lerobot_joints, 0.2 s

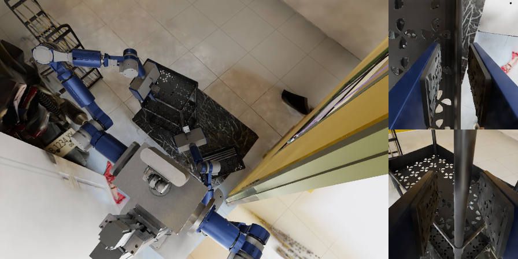R joints -103 111 46 -106 2 47 -28, 327 175 402, 52 75 -40, 82 -57 0, 29. L joints -74 46 57 -126 -139 65 36, 315 322 551, 2 -18 -98, -99 -12 1, 20. Camera -4 -144 1664, 25 18 -95, 58 -81 0
{"right_j1.pos": -102.9, "right_j2.pos": 110.5, "right_j3.pos": 46.1, "right_j4.pos": -105.7, "right_j5.pos": 1.9, "right_j6.pos": 46.8, "right_j7.pos": -28.0, "right_grip.pos": 34, "left_j1.pos": -74.3, "left_j2.pos": 46.3, "left_j3.pos": 56.8, "left_j4.pos": -125.6, "left_j5.pos": -138.9, "left_j6.pos": 64.5, "left_j7.pos": 35.7, "left_grip.pos": 23}

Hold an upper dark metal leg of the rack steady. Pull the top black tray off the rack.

{"right_j1.pos": -102.7, "right_j2.pos": 110.7, "right_j3.pos": 46.1, "right_j4.pos": -105.1, "right_j5.pos": 2.0, "right_j6.pos": 46.5, "right_j7.pos": -28.1, "right_grip.pos": 30, "left_j1.pos": -74.0, "left_j2.pos": 46.3, "left_j3.pos": 57.0, "left_j4.pos": -125.9, "left_j5.pos": -138.6, "left_j6.pos": 64.1, "left_j7.pos": 35.5, "left_grip.pos": 21}
